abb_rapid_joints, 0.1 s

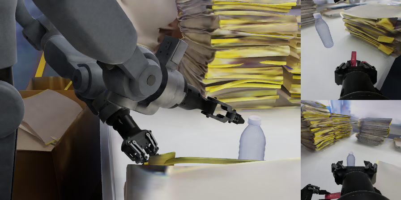R joints -61 -13 -26 115 84 20 6, 443 -421 228, 85 18 -50, 21 -98 0, 89. L joints 32 -84 57 -83 -51 30 -20, 342 -316 47, 32 -69 -65, -90 -43 1, 24. Camera -80 -1118 603, 41 83 -37, 90 -44 0
T_ROB_R: MoveAbsJ [-60.7,-13.3,-25.8,114.7,83.8,20.0,6.0], vmax, fine, tool0;
T_ROB_R: g_MoveTo 88.6;
T_ROB_L: MoveAbsJ [32.2,-84.3,57.2,-82.7,-50.7,30.4,-20.5], vmax, fine, tool0;
T_ROB_L: g_MoveTo 23.8;

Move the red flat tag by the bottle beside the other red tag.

T_ROB_R: g_MoveTo 89.6;
T_ROB_L: MoveAbsJ [32.7,-86.2,58.9,-78.0,-50.0,27.7,-19.8], vmax, fine, tool0;
T_ROB_L: g_MoveTo 0.3;
